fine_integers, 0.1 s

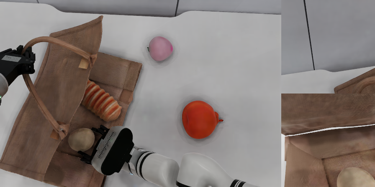R 318 143 37, 32 67 -67, 90 -44 -1, 58. L 477 276 208, 75 -12 -65, -16 -99 0, 12. Camera 161 17 932, 30 1 -95, 3 -100 0
31758,14309,3654,-21505,-13326,-9526,5775,47702,27570,20839,27926,-2215,12758,1232

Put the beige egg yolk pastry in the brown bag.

31235,13492,4575,-21486,-13292,-9511,5940,47678,27549,20822,27928,-2206,12748,0
